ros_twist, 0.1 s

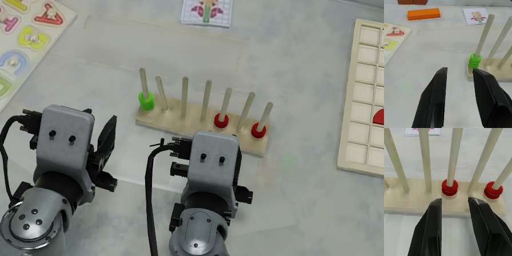R 356 -1 31, 90 4 -43, 5 -100 1, 25. L 326 140 89, 91 -5 -42, -6 -100 -1, 26. Camera 117 -24 711, 34 9 -94, 24 -97 0

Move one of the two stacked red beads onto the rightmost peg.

right_twist: {linear: {x: 0.029, y: 0.003, z: -0.013}, angular: {x: 0.00, y: 0.00, z: 0.00}}
right_gripper: {position: 0.024}
left_twist: {linear: {x: 0.000, y: 0.000, z: 0.000}, angular: {x: 0.00, y: 0.00, z: 0.00}}
left_gripper: {position: 0.025}
